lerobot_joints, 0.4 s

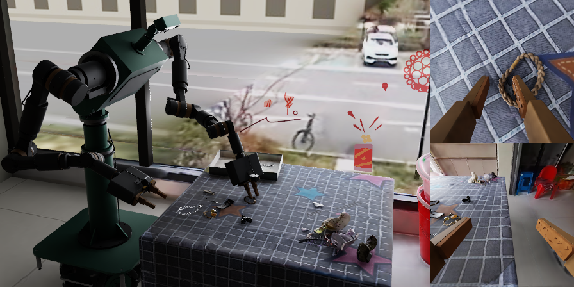R joints 109 -91 76 123 -29 -30 -157, 350 -433 129, 93 -1 -37, -1 -100 1, 72. L joints -160 -131 123 -48 27 64 -20, 571 -63 17, 44 -25 -86, -50 -87 -1, 25. Camera 1005 -1675 832, -32 88 -34, 94 34 0
{"right_j1.pos": 108.5, "right_j2.pos": -91.0, "right_j3.pos": 76.4, "right_j4.pos": 122.6, "right_j5.pos": -29.0, "right_j6.pos": -29.8, "right_j7.pos": -156.9, "right_grip.pos": 100, "left_j1.pos": -159.6, "left_j2.pos": -130.7, "left_j3.pos": 123.4, "left_j4.pos": -48.5, "left_j5.pos": 26.6, "left_j6.pos": 63.6, "left_j7.pos": -20.3, "left_grip.pos": 35}

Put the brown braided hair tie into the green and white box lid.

{"right_j1.pos": 108.3, "right_j2.pos": -90.8, "right_j3.pos": 76.7, "right_j4.pos": 122.5, "right_j5.pos": -28.9, "right_j6.pos": -29.4, "right_j7.pos": -156.9, "right_grip.pos": 100, "left_j1.pos": -160.6, "left_j2.pos": -131.4, "left_j3.pos": 121.4, "left_j4.pos": -46.3, "left_j5.pos": 27.1, "left_j6.pos": 62.4, "left_j7.pos": -20.1, "left_grip.pos": 3}
